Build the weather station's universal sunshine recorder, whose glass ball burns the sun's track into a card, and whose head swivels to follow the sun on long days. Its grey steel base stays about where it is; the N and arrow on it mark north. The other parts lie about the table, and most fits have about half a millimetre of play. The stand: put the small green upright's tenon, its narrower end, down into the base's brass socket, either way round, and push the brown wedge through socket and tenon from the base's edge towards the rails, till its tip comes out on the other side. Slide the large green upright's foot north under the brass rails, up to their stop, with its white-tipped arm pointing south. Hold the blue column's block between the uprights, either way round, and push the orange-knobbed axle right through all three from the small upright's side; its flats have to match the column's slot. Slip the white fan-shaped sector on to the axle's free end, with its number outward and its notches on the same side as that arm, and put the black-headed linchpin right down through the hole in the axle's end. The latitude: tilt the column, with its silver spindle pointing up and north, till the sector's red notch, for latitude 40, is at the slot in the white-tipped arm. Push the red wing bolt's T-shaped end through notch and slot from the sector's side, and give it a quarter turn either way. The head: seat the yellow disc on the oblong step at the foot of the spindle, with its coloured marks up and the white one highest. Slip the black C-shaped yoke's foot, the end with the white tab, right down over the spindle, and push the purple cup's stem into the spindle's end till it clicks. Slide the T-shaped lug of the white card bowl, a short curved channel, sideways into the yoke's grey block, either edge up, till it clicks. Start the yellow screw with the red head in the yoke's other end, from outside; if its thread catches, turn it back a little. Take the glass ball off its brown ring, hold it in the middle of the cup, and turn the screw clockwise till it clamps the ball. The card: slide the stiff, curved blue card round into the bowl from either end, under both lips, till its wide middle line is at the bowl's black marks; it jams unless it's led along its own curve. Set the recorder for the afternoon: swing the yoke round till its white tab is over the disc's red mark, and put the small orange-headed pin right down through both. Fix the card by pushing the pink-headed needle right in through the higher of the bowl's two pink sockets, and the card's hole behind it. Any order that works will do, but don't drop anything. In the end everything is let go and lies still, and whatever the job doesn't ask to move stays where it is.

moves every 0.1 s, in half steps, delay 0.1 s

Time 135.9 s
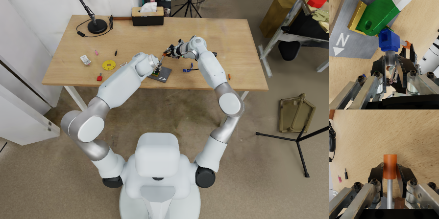C561 R503711466445566551563573474020e580673344 L496700433525570567467441574015e428642307

L497506505
L499506506
L503506507
L504506501
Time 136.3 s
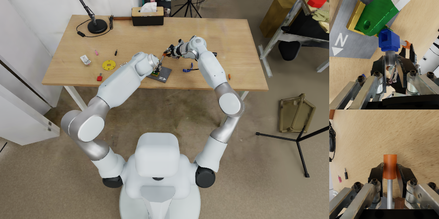C561 R503711466445566551563573474020e580673344 L496700434525570567467441574015e428642308

L507506497
L503508495
L499510494
L499510494
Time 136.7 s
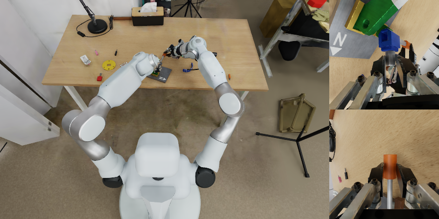C561 R503711466445566551563573474020e580673344 L496700434524570567467441574015e428642308

L499510494
L499508496
L499508496
L499510496
L499510496
L499508496
L499508496
L499510496
L499510496
L499508496
L499508496
L499510496
L499502496
L499496496
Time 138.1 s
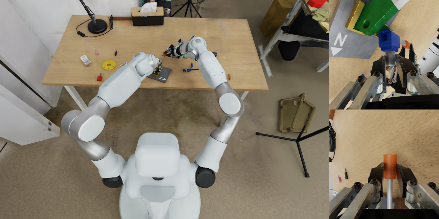C561 R503711466445566551563573474020e580673344 L496700434525570567467441574015e428642308

L499490496
L500484498
L500488500
L500494502
